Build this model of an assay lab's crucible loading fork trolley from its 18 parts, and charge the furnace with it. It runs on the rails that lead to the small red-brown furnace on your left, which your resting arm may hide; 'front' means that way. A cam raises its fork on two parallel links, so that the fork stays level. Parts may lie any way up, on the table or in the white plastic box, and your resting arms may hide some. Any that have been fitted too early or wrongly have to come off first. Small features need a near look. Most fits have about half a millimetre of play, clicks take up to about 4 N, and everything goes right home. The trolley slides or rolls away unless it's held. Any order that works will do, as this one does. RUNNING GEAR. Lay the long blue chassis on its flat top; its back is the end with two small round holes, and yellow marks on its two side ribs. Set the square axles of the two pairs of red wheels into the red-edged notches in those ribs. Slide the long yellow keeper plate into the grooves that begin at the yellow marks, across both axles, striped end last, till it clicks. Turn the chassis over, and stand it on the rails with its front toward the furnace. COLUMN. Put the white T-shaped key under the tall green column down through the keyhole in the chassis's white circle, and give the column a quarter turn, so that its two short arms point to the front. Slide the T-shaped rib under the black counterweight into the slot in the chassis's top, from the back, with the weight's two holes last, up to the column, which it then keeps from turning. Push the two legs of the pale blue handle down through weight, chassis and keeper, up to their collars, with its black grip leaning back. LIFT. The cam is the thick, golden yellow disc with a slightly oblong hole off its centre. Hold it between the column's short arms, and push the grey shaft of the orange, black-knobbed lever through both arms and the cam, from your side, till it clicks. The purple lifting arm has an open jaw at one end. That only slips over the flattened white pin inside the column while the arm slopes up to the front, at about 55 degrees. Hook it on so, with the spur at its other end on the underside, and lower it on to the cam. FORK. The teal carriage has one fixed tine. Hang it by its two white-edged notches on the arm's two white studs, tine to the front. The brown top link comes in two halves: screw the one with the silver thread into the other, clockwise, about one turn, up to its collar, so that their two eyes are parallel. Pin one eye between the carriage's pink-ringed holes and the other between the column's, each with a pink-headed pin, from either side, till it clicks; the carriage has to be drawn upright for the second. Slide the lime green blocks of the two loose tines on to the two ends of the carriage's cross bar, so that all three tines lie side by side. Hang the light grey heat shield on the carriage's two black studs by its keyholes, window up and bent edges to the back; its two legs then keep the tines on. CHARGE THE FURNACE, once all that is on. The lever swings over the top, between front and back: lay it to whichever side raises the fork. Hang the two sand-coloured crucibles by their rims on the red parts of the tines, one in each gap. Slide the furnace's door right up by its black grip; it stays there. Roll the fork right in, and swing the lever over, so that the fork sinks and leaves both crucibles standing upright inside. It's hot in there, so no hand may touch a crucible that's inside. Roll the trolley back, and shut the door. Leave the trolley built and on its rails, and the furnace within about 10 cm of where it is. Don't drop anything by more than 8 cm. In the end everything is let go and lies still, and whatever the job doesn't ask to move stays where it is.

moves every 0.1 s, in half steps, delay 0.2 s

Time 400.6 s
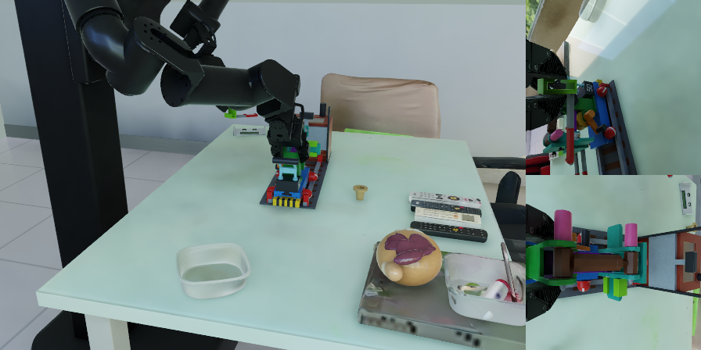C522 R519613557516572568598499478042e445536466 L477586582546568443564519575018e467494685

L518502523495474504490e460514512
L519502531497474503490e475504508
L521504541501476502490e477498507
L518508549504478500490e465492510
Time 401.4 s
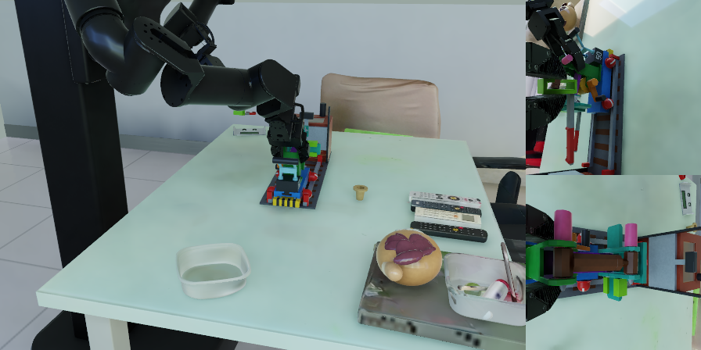C522 R519613557516572568598499478042e445536466 L483587594560569459537522590018e459496688

L525504594514474498490e410460523
L524502596516476498490e406456523
L523498594516476496490e407456520
L521496589516478496490e412458518
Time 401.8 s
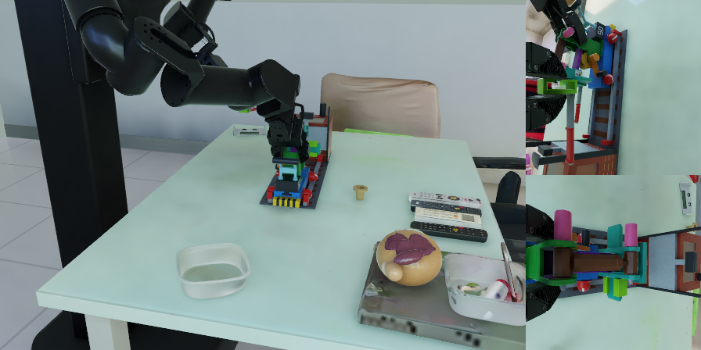C522 R519613557516572568598499478042e445536466 L486588605563571470527515595018e456491689

L517494579514480497490e427464512
L515492563509484496490e453472506
L511492543507492497490e483478500
L507494534506494498490e496480500
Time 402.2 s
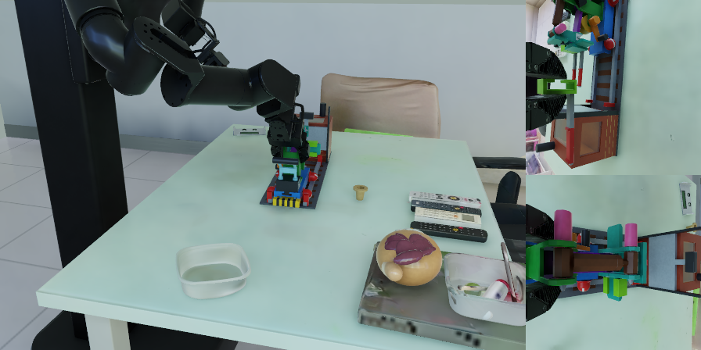C522 R519613557516572568598499478042e445536466 L488588619567572483518506598018e447485691

L506496530506496498490e497484499
L503496524506498500490e499486498
L503496518e500488500
L504496509e500494500
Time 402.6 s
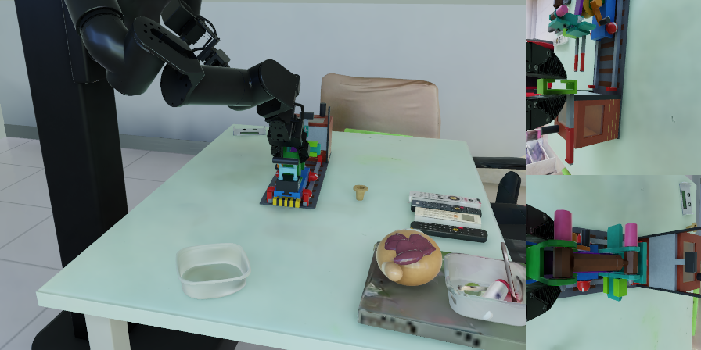C522 R519613557516572568598499478042e445536466 L489587626568572489514502599018e445481691

L503498503e500500500
L503498501
hold
hold
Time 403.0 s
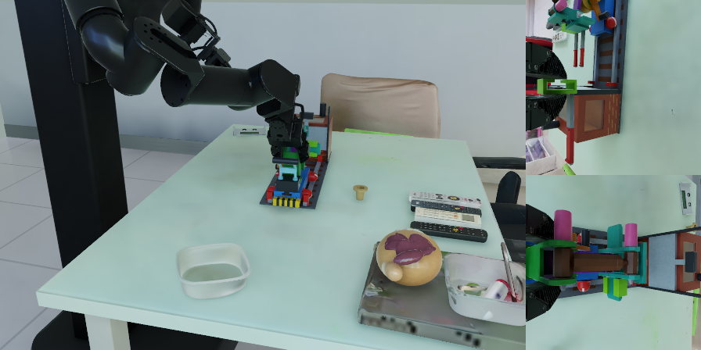C522 R519613557516572568598499478042e445536466 L489587627568573490514501599018e447481691

hold
L507514480
L514528460
L515536440500504500490
L516540438
L514534445499506498490
